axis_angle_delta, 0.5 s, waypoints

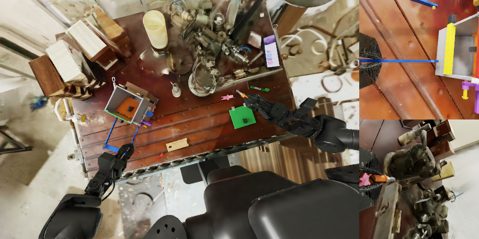R 316 -211 108, 73 57 -37, 50 -82 -29, 15. L 219 438 56, 43 -26 -86, -56 -83 -2, 5. Camera 288 136 700, 1 1 -100, -25 -97 -1

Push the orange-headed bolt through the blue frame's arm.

right position: 0.4 14.7 0.2; rotation: 0.83 0.34 0.44 8.0; gripper: 0.0
left position: -1.6 -1.6 -0.1; rotation: -0.05 0.24 -0.97 7.1; gripper: 0.0
